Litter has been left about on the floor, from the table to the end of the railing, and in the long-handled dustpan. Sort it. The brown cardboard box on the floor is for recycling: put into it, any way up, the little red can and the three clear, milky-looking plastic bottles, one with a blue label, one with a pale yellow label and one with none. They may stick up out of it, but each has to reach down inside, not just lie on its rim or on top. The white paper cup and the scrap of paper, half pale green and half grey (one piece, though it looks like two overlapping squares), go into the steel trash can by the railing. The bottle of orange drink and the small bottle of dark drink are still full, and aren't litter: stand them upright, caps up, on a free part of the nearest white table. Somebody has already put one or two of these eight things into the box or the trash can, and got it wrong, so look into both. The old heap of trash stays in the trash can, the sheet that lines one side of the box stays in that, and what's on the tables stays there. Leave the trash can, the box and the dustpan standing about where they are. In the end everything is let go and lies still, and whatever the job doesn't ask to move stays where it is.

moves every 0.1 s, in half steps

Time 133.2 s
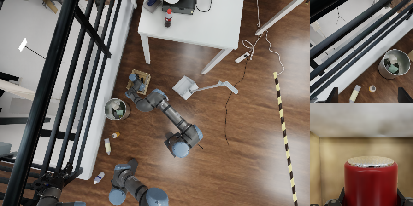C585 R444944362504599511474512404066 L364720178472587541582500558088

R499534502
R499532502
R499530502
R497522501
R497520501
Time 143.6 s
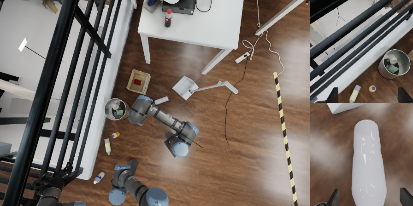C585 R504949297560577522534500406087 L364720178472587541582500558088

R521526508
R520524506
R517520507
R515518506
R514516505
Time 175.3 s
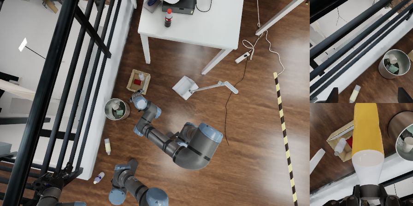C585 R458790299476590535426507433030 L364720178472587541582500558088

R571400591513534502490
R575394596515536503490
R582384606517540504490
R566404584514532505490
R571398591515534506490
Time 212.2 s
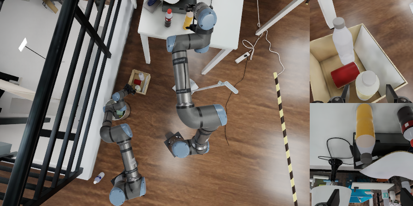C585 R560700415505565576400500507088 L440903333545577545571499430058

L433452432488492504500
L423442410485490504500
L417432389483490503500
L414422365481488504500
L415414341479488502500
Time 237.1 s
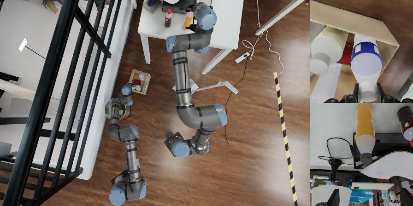C585 R560700415505565576400500507088 L429909347500589545400499501029

L501506498497500501516
L503504499500500500516
L503502499500500500515
L501504498
hold
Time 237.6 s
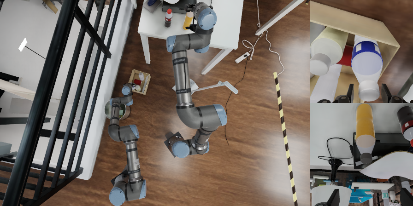C585 R560700415505565576400500507088 L429909347500590544400499501045

hold
hold
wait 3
L500476490
L500454478
L500416466500500500540
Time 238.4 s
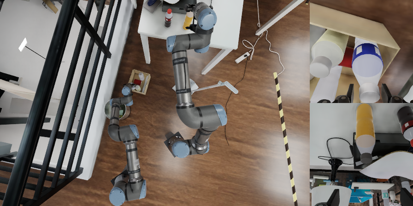C585 R560700415505565576400500507088 L429908346500590544400499501045

L499384460500500500540
L498364457500500500540
L496352456500500500540
L497356462500500500530
L497366466500500500515
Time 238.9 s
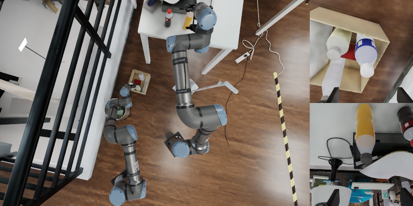C585 R560700415505565576400500507088 L429890340500590544400499501086

L497400476
L499432484
L498460492
L498476496
L497488501
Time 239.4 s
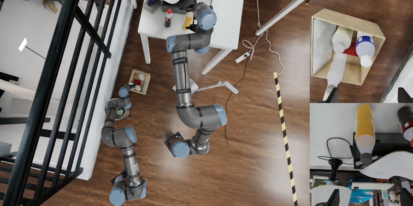C585 R560700415505565576400500507088 L429880337500590544400499501088

L498496503
hold
L499506502
L499506502
L500508500
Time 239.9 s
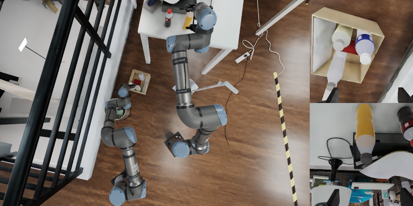C585 R560700415505565576400500507088 L429878337500590544400499501088

L501510498
L501510498
L501506498
hold
hold
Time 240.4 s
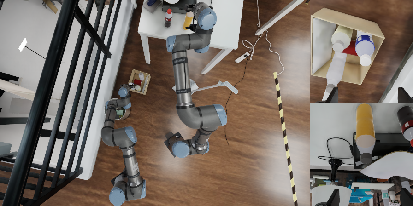C585 R560700415505565576400500507088 L429880337500590544400499501088

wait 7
L500496500
L501496503
hold
hold
hold
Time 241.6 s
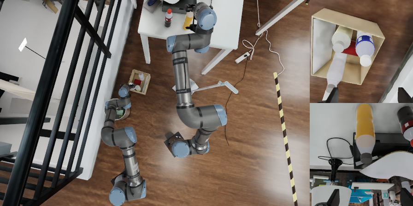C585 R560700415505565576400500507088 L429880337500590544400499501088

done
